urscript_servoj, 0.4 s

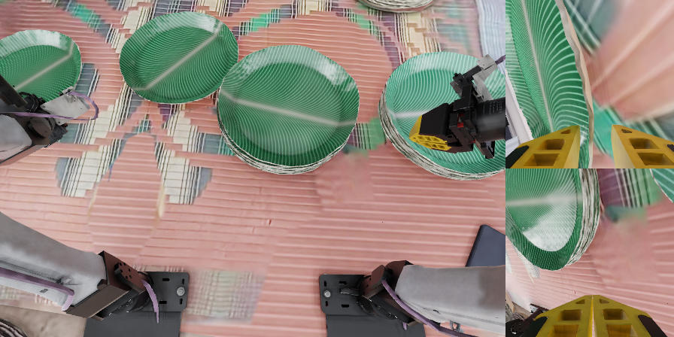R joints -31 93 77 -83 -35 -14, 266 -281 166, 20 56 -81, -28 -76 -59, 0. L joints 35 112 53 20 -3 87, 387 513 31, 60 49 -64, -49 -40 -77, 21. Camera 57 -7 557, 35 2 -94, 1 -100 -2
servoj([-0.5458, 1.6245, 1.3436, -1.4404, -0.6134, -0.2448]) # right
rq_move(255) # right
servoj([0.6156, 1.9573, 0.9194, 0.3436, -0.0554, 1.5264]) # left
rq_move(197) # left

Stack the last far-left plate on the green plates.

servoj([0.6165, 1.9627, 0.9268, 0.3478, -0.0558, 1.5286]) # left
rq_move(198) # left
